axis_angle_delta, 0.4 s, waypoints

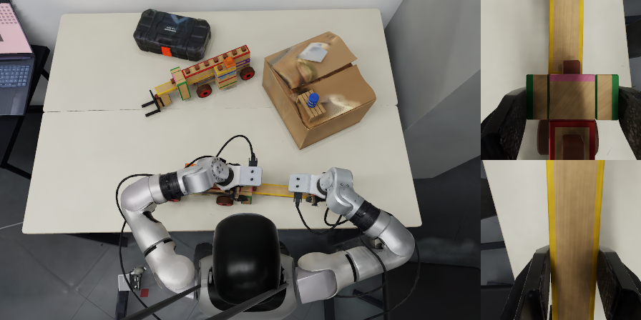R 229 -184 84, 4 23 -97, 99 -12 1, 31. L 245 -9 116, -5 -51 -86, -99 10 0, 63. Camera 14 3 1034, 32 0 -95, -2 -100 -1

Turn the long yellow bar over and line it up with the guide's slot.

right position: 0.0 0.7 -0.4; rotation: 0.14 0.92 0.37 0.6; gripper: 0.0
left position: 0.1 0.0 0.0; rotation: -0.53 -0.57 0.64 0.2; gripper: 2.3
